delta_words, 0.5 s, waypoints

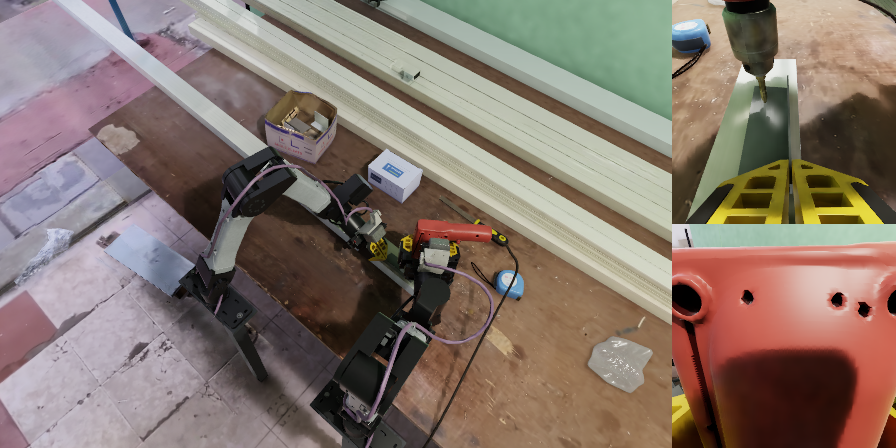R 210 908 516, 12 0 99, 99 -1 -12, 74. L 119 1048 552, 68 38 -63, -67 -1 -74, 2. Camera 1107, 0 85 53, 100 0 0

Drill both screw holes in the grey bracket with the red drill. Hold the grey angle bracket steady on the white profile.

R left 6 down 13 near 5 tipnear 1 tipleft 1 close 41 L right 0 close 2
